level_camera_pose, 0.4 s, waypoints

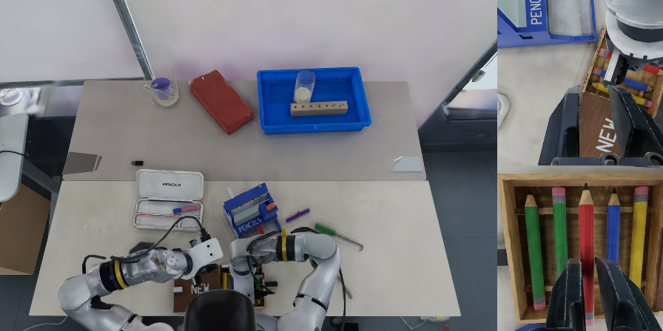R -19 998 106, -2 95 -31, -100 -4 -6, 9. L -86 898 149, 53 82 21, 38 -1 -92, 21. Camera 1039, 0 91 42, 100 0 0
R495750276498595469400496494009 L479725287553582521538499408021

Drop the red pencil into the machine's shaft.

R508727292483595475406492534000 L479725287553582521539499408020
